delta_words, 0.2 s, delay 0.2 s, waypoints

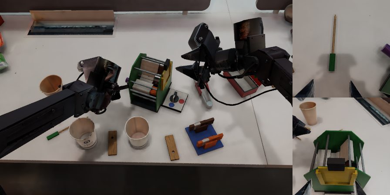R 84 514 470, -83 44 35, 39 1 92, 45. L -165 611 451, -19 73 65, 96 1 27, 37. Camera 711, -3 82 57, 100 4 0

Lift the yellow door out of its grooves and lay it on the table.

R up 1 near 1 tipaway 0 open 1 L left 10 down 20 away 14 tipaway 1 cw 1 tipright 1 open 1
